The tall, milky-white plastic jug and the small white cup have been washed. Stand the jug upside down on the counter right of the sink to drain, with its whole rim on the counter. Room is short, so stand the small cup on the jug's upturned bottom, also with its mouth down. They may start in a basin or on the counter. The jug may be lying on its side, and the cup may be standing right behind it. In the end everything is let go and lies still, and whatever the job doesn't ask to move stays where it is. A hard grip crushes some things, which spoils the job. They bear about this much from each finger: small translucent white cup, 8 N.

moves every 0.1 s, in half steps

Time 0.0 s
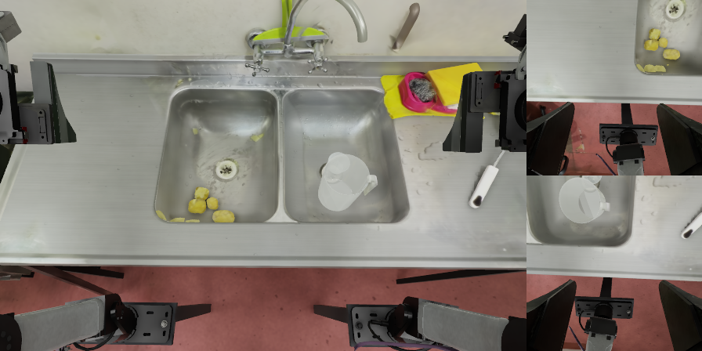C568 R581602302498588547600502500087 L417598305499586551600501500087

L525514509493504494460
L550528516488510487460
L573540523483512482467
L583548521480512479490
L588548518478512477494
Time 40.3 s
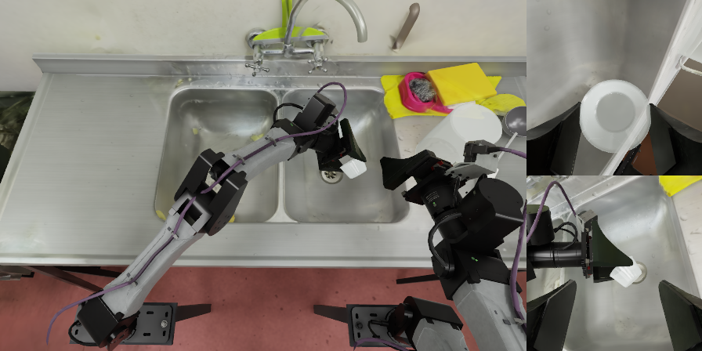C568 R572642313493530595588546492087 L562679332584555501555417509065

R469476500502504521500 L488396477437498477500
R471472502502504521500 L486392479437500477500
R473468503502504521500 L484388480437500477500
R475464503504502521500 L481382482437502479500
R473464501504502521500 L481374484439504477500
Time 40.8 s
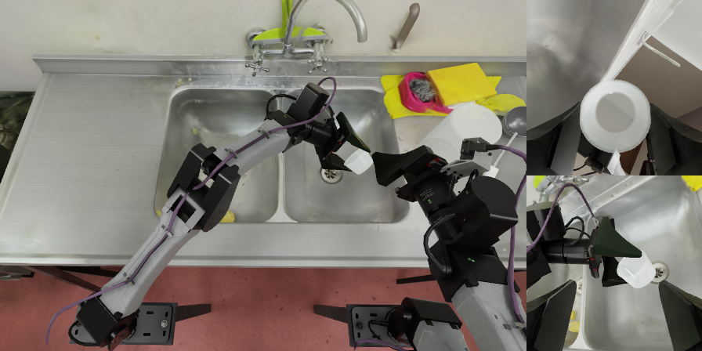C568 R565638314488527596583556495087 L561666329589543486545420539065

R473466501504502519500 L480372486443508478500
R476466499504502519500 L478378489449508479500
R484470501503504517500 L479388492457508481500
R488472500503504513500 L481396494465508482500
R490474500502504511500 L480404496473508484500
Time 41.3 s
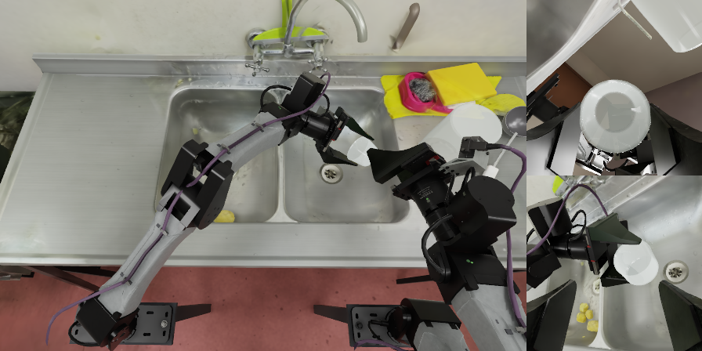C568 R561635314484524596577563497087 L559653328592531474540430559065

R492476500502504509500 L480416496478508487500
R494478501502504509500 L480426498482508488500
R494482499500504508500 L482430500486506489500
R496482499501504506500 L484428501488506489500
R496482499503504507500 L483426503490506490500
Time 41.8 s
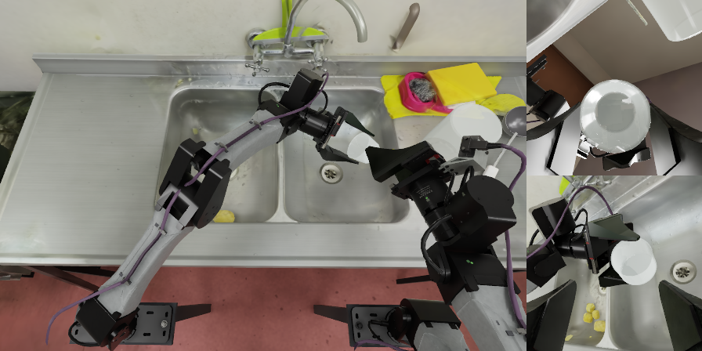C568 R560633314483523596575566497087 L558649327591526469540436566065

R496482499503504507500 L484424501490506488500
R496482499501504504500 L483428503492504488500
R498484500 L485436503496504489500
R498484500 L485446503498504491500
R500486498 L485456501497504493500
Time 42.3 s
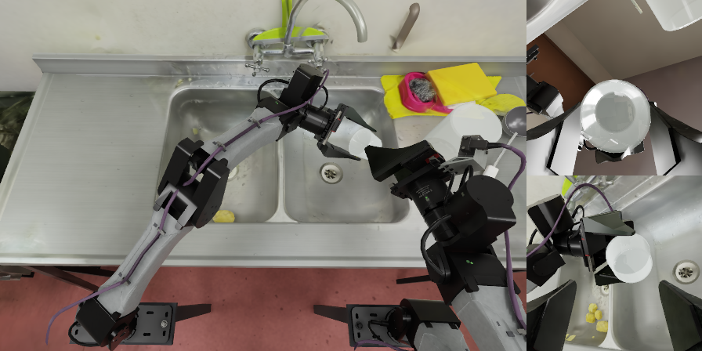C568 R559633314483522596574567498087 L557645327592523467540437567065

R500486498 L485458503499502494500
R500486498 L485458503499502494500
R500490500 L487462503499502494500
L492474500
L496492497
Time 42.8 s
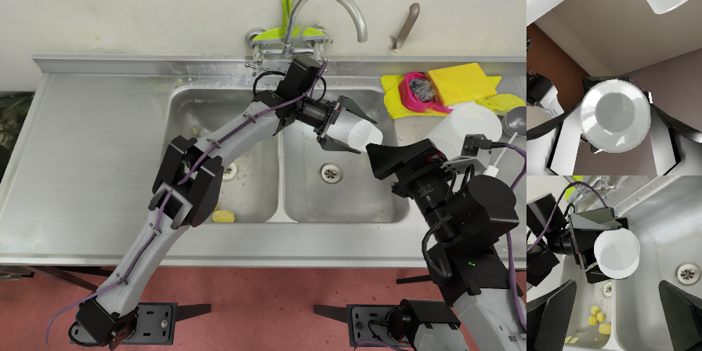C568 R559631314485522596574567497087 L555638328592520467538436567065

L501510496
L503514496
L502512498
L502510498
L502510498
L502508498
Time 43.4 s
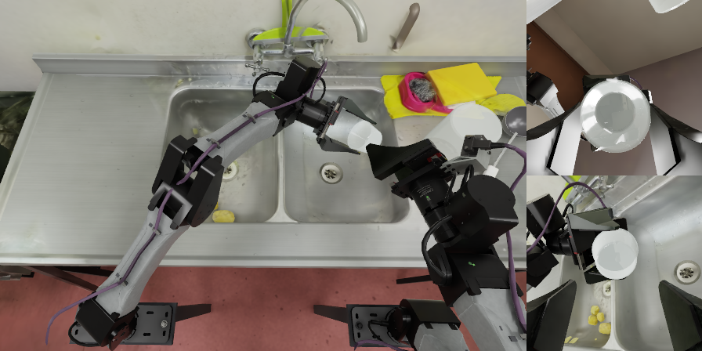C568 R559631314485522596574568496087 L555639328592520466538437567065

L502508498
L502508498
L502508498
L502506498
L502506498
L502506500
L502506500
L502506500
L502506500
L500506502
L500506502
R491508523504498501500 L500504502
R484516540506496499500 L502506500
R482516547510498500500 L502504500
R488518547508500500500 L502504500
R494504540512504500500 L500504502
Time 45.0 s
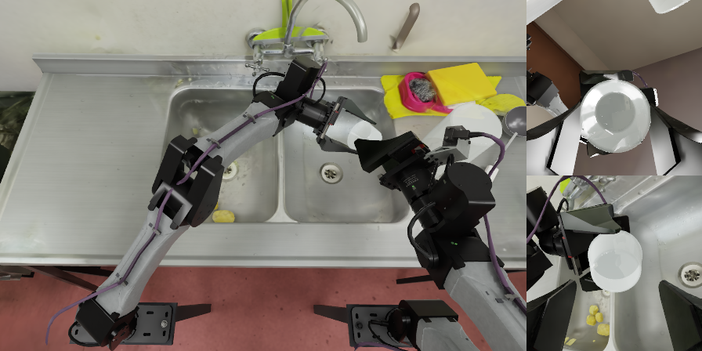C568 R555636320481523596574567498087 L555639328592520466538437567065

R497496534512504500500 L500504502
R498498528510504500500 L500504502
R502496519508506502500 L502504500
R502494519506506501500 L502504500
R500496518506504501500 L500504500
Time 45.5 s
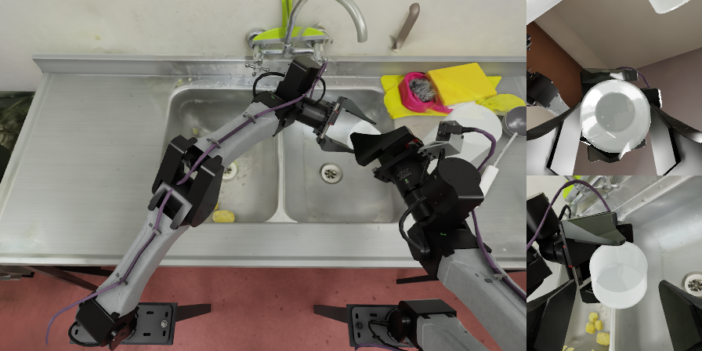C568 R554636324482520596574567500087 L555639328592520466538437567065

R499502522 L500504502
R499506522 L500504502
R500502520 L500504500
R501498515504504501500 L502504500
R504494511504504501500 L500504500
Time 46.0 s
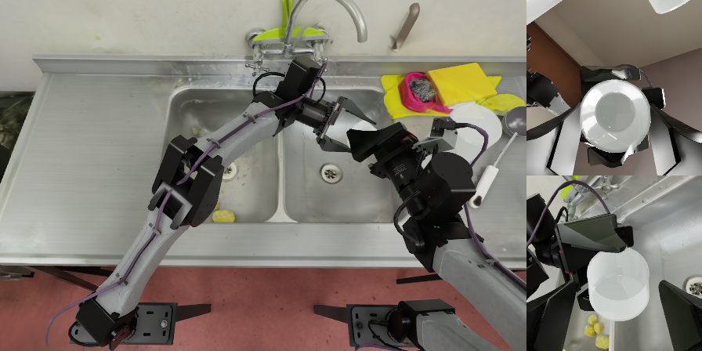C568 R553637327482520596574567500087 L555639328592520466538437567065

R505496507
R505498505
R505502505
R505502505
R505502503
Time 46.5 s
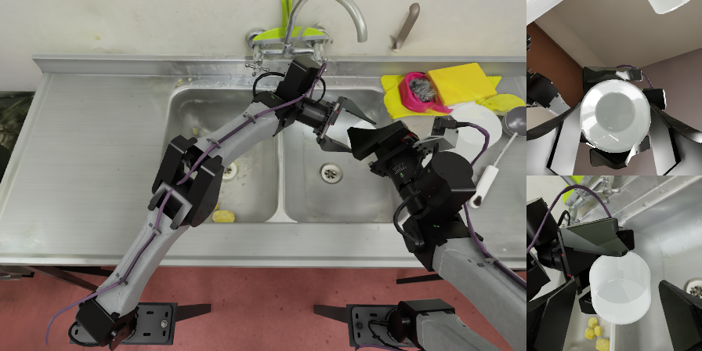C568 R553637327482519597574567501087 L555639328592520466538437567065

R504502503
hold
hold
hold
hold
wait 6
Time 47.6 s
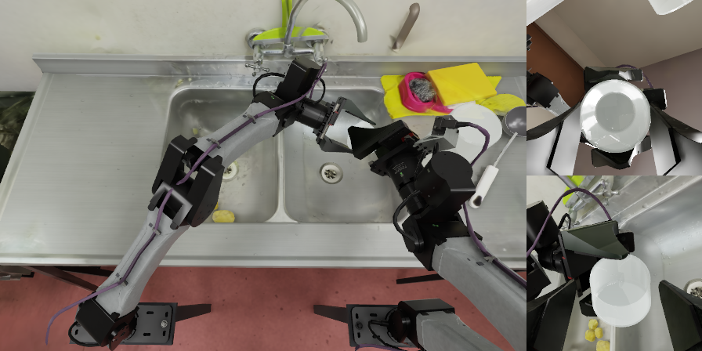C568 R553636328483518597574567500087 L555639328592520466538437567065

hold
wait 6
R500506498500500500487
R500508498500500500487
R500508498500500500491
R501506496
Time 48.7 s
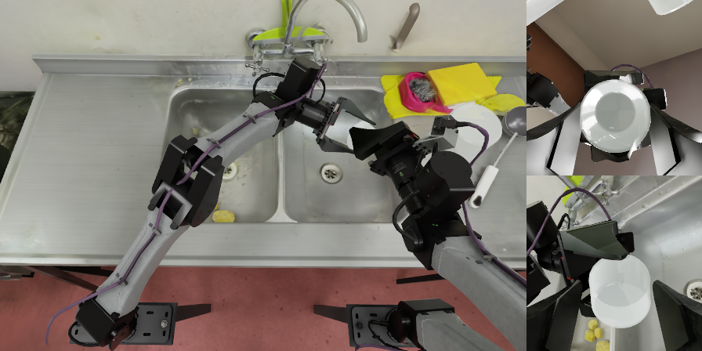C568 R553637328483518597574567500074 L555639328592520466538437567065

R501506496
R499506496
R499506496
R501506496
R500504498
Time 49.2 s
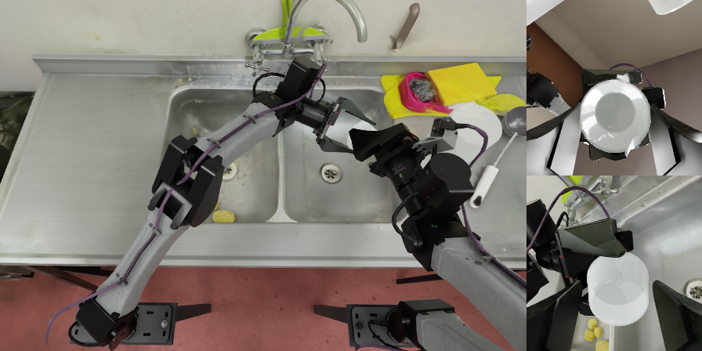C568 R554638328483518597574567500074 L555639328592520466538437567065

hold
hold
hold
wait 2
R500500500500500500495
R500500500500500500495
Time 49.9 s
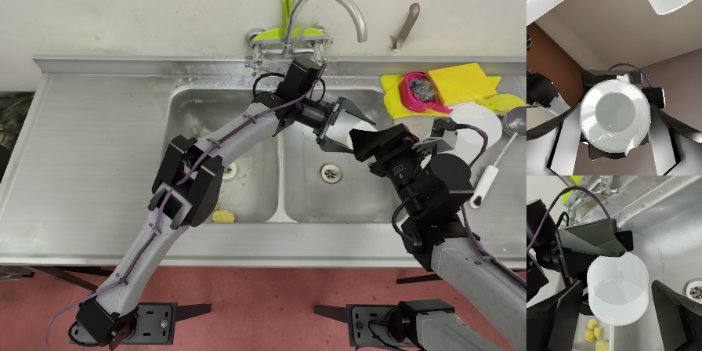C568 R554637328483518597574567500071 L555639328592520466538437567065

R500500500500500500495
R500500500500500500495
R500500500500500500495
R500500500500500500495
hold
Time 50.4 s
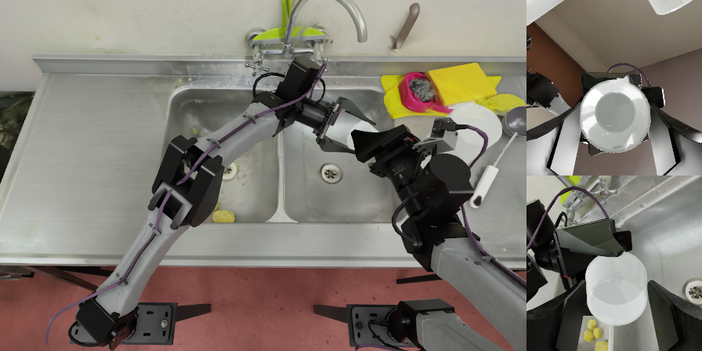C568 R554638328484518597574567500063 L555639328592520466538437567065

hold
hold
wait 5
L500500500500500500522
L500500500500500500522
L500500500500500500514
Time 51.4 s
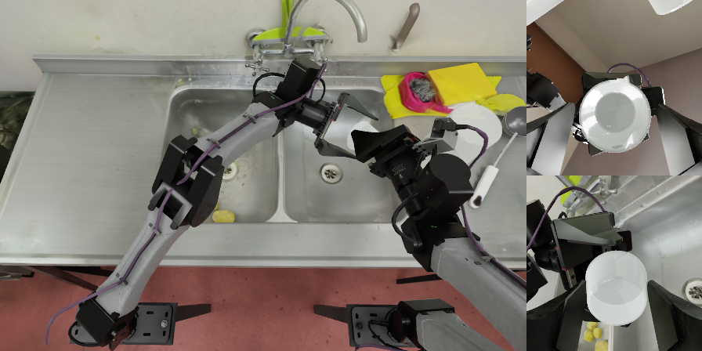C568 R554638328484518597574567500063 L555639328592520466538437567086

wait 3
R512498492 L498500502
R526498485 L495500503
R529498477488500498500 L495500505
R526496471478498496500 L493500505
R510492461465496493500 L491500506
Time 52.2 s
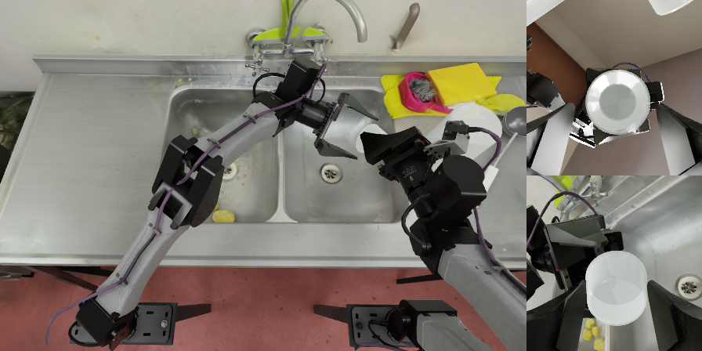C568 R559637325486522596574567495063 L555640328592520466538437567086

R505488456455494489500 L489500506
R502478443449496481500 L486500507
R502476429442496476500 L484500509
R507468438447498471500 L481500510
R510462451454500464500 L479500512
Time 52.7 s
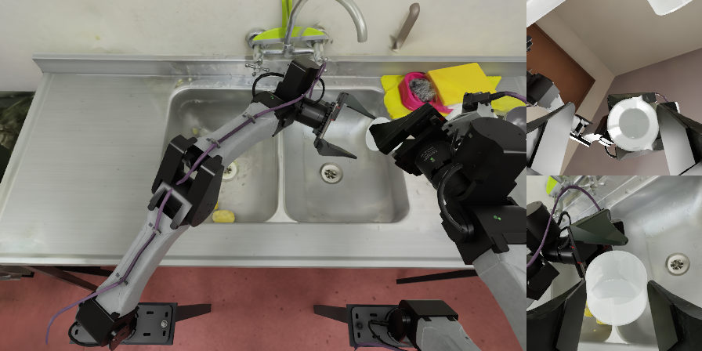C568 R558623321487541590579559484063 L555640328592520467538436567086

R516464460461504461500 L480500510
R527466477462506457500 L480500510
R540468492463510451500 L480498508
R540482492468508459500 L480498506
R547496479464508458500 L480496508
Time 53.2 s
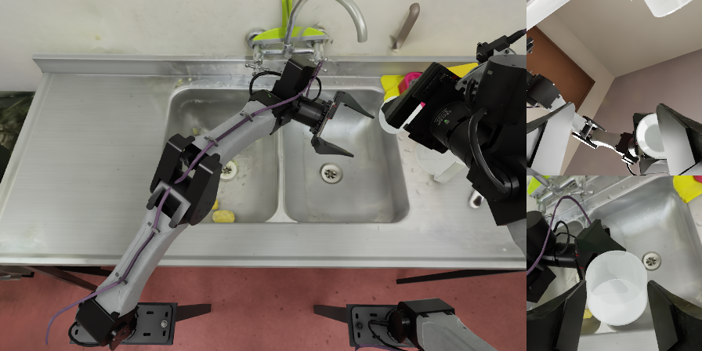C568 R561611323500554584588539475063 L553640330592520468538436567086

R556506465458508457500 L478496508
R564508458452506457500 L476496509
R570510449447504458500 L474492509
R576518438441504461500 L471492510
R583520433436504462500 L471492510
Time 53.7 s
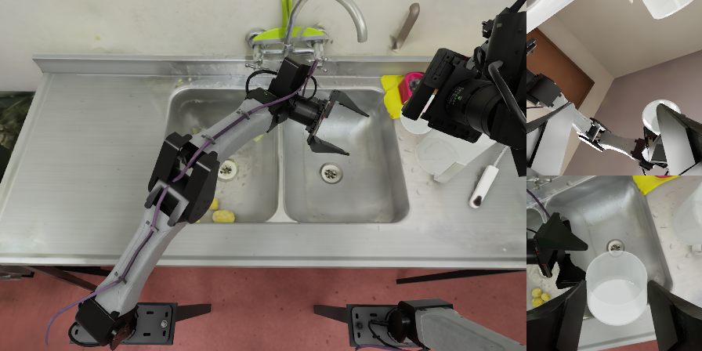C568 R571608322514570570593515466063 L551641331592521468538437568086

R592522441433500470500 L471490510
R598522449432498476500 L471488510
R598526469440494484500 L474486509
R585530483451490492500 L476482509501502496500
R573530495459488500500 L476482507
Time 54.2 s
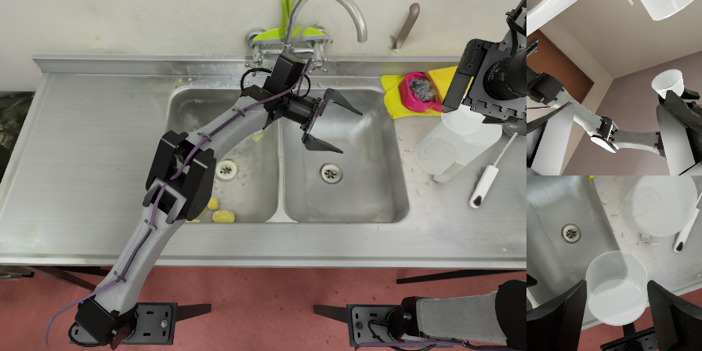C568 R591611323525584548592495460063 L548642333592521468538437568086

R541520488469486504500 L480482506
R535520497476486507500 L479482504
R538524502480486508500 L478482506501504494500
R554526515483488511500 L476482505501504494500
R540526504484490509500 L477482503
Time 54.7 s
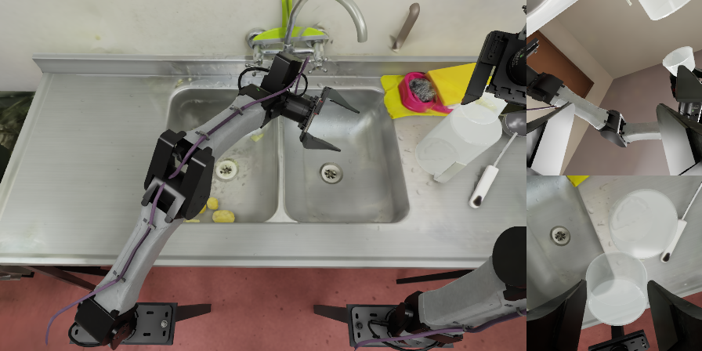C568 R603614330522587544593495462063 L547642334593521469537437568086

R536530505486490509500 L476482505
R535530507488488510500 L477482503
R549532518491488512500 L477482503
R541530509490490510500 L479482504
R530542502490490510500 L477482503
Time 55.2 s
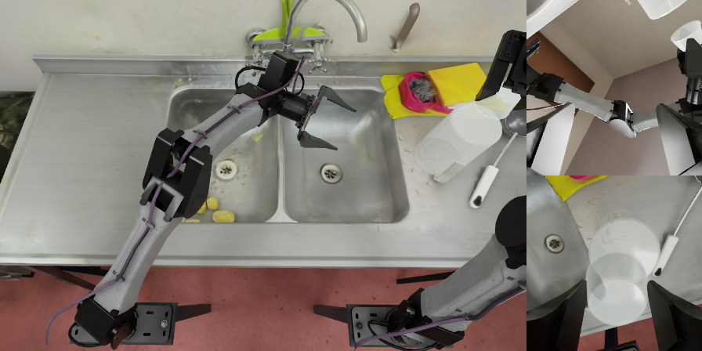C568 R613619335518588543593498463063 L545642335593521469537436567086

R518544500492490509500 L477482503499502496500
R518546502496490507500 L479480504
R522554503494492507500 L479480504
R516546499493492507500 L481468504503502495500
R506540499495492505500 L481466504504502493500
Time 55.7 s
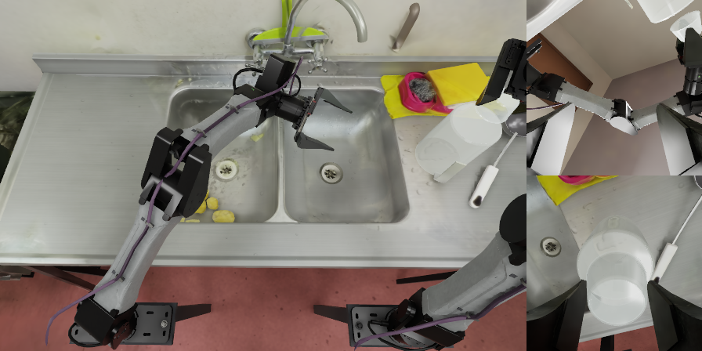C568 R618625337516588544594501465063 L544644335593521469537437569086

R499540496493492505500 L481466504504502493500
R496542489493494505500 L481464504504502493500
R496530489495494503500 L483458505506502493500
R494524489495494503500 L483456505506504491500
R495514487497494504500 L483456503506504491500
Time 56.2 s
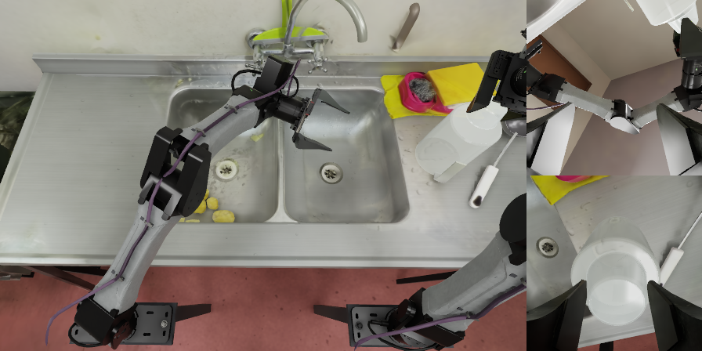C568 R618632338515589542594501466063 L543646336593521470537438570086

R495512487498494502500 L481456504506504491500
R493508484498494502500 L483456503506504493500
R493498482498494502500 L483456503506502493500
R493490482 L485456501506504493500
R492490480497496504500 L485456501504504493500
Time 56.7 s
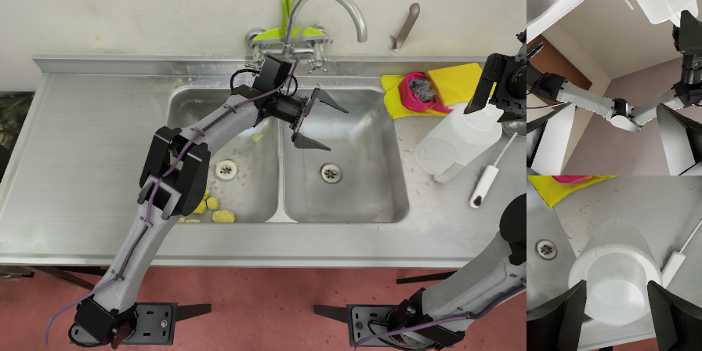C568 R618635339515589543594501466063 L542645336593521469537438569086

R492490478497496504500 L487458501504502493500
R492490478495496503500 L492460500505502495500
R492490480496496501500 L496462499505502495500
R492492480 L500466498505502497500
R491492484 L502474498
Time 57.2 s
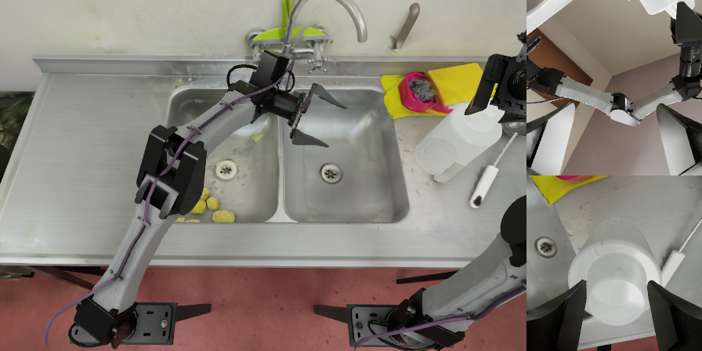C568 R618634338514589543595501467063 L540641337593519469536436568086

R493496486 L502486498
R495500493
R499504496 L500506498
R500504500 L502508498
L502506498
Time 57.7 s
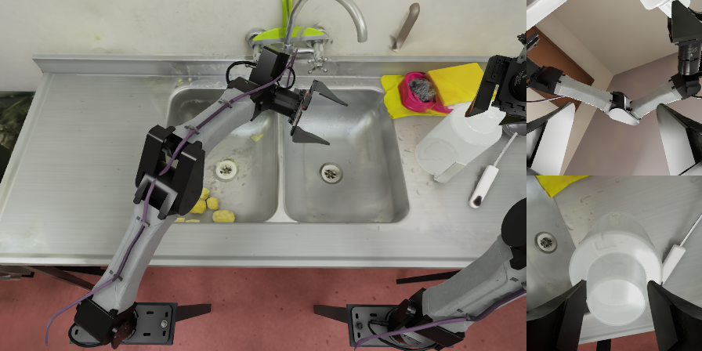C568 R617633336513590542595501468063 L540639337593518469536435567086

L502506500
L502506500
L502506500
L502506500
L502506500
L502506500
L502506500
L502506500
L502504500
L502506500
L502506500
L500506500
L500506500
R502502502500500500525 L500506500
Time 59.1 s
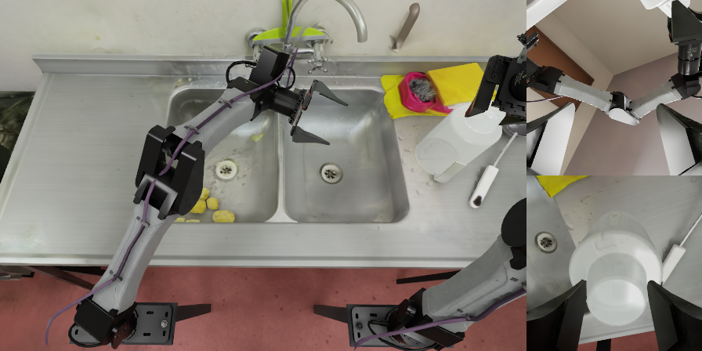C568 R617633336513590542595501468067 L540639337593518469536435567086

R502502502500500500525 L502506500
R502502502500500500516 L500506500
L500506500
L500506500
L500506500
R500484498 L500506500
R499466496 L500506500
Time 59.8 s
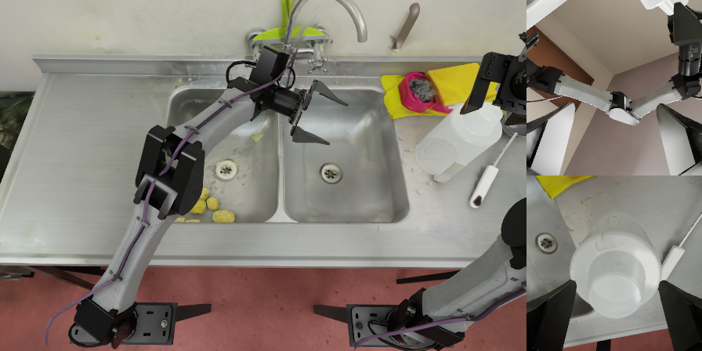C568 R617631337513589543595501468087 L540639337593518469536435567086

R498436489500500500500 L500506500
R496422481500498500500 L500506500
R494416472500496498500 L500506500
R493416464501494496500 L500506500
R492454468496496499500 L500506500
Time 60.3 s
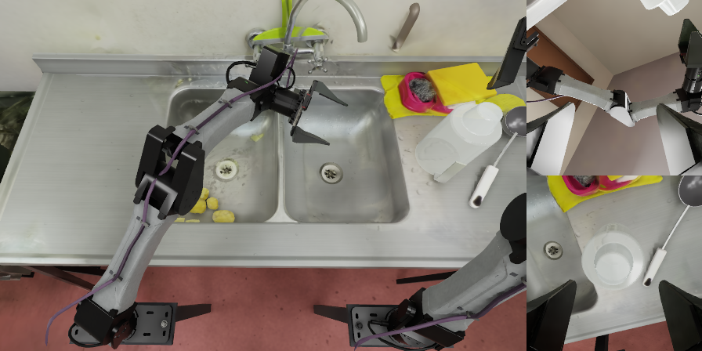C568 R618611337518584552595499469087 L540639337593519468536435567086

R493490474491496502500 L500504500
R494520478487498505500
R497522485489498506500
R498516489491498504500
R500512492493498503500
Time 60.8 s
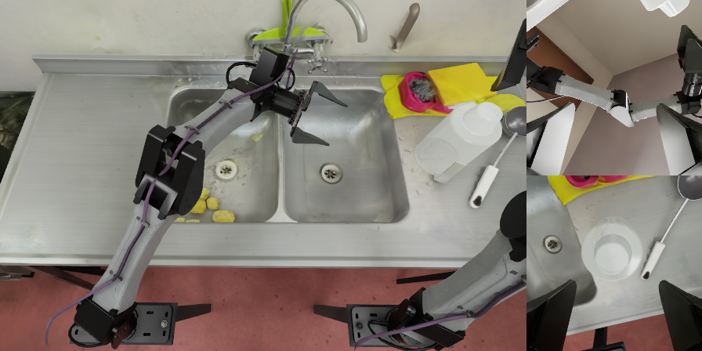C568 R618611334516586548595499469087 L540640336593519469536435567086

R499506496
R498502498
hold
hold
hold
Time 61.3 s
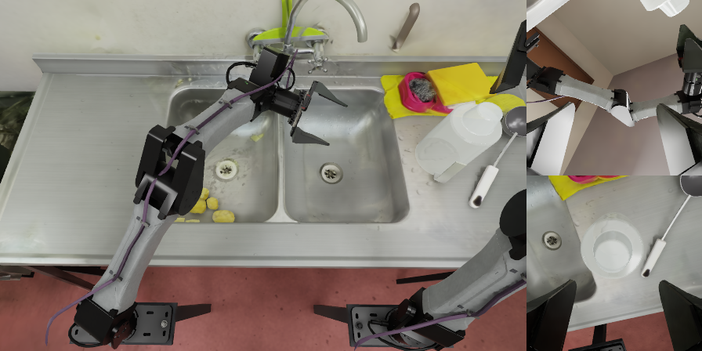C568 R617611334515587547595499470087 L540640337593519469536435567086

hold
hold
hold
hold
hold
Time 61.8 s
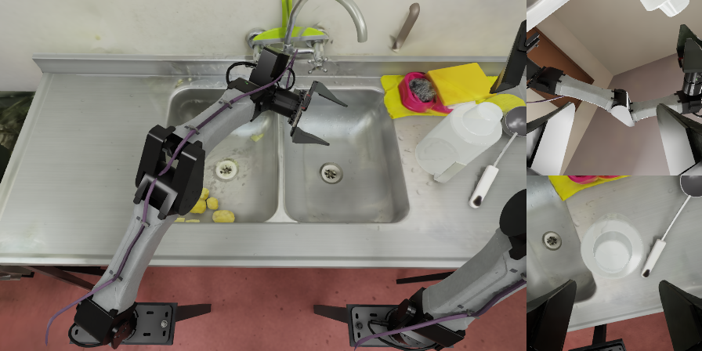C568 R617611334515587547595499470087 L540640337593519469536435567086

hold
hold
hold
hold
hold
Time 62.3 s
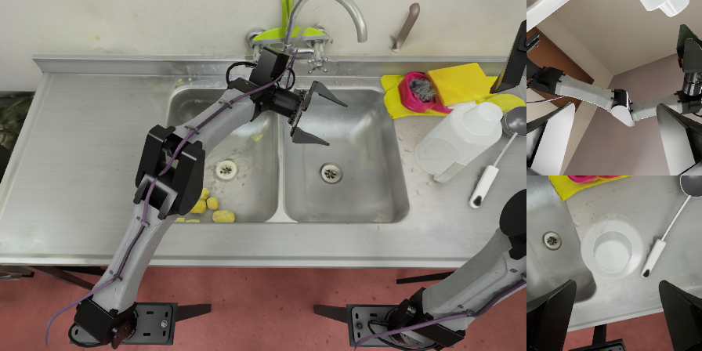C568 R617611334515587547595499470087 L540640337593519469536435567086

done
